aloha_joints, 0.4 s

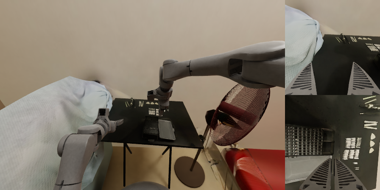R joints 26 -22 -111 -78 35 -53 44, 508 -97 85, 26 0 -96, 96 -6 26, 8. L joints 81 -1 2 -136 1 67 1, 441 216 83, 84 0 -54, 0 -100 0, 119. Base. Camera -116 26 598, 86 0 -50, 0 -100 0
[1.422, -0.022, 0.033, -2.366, 0.025, 1.165, 0.015, 0.99, 0.447, -0.386, -1.936, -1.369, 0.614, -0.929, 0.766, 0.07, 0.000, 0.000, 0.000]

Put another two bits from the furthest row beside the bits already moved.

[1.422, -0.022, 0.033, -2.366, 0.025, 1.165, 0.015, 0.99, 0.454, -0.354, -1.931, -1.358, 0.633, -0.956, 0.807, 0.06, 0.000, 0.000, 0.000]
